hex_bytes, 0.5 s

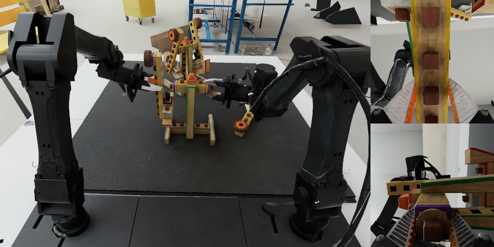R 79 349 607, -96 0 27, -1 100 0, 31. L -95 345 619, 96 30 0, 2 -5 100, 31. Camera 557, 0 64 77, 100 -1 0

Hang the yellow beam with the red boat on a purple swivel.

800800800800800800C8880080080080F7FF802C77
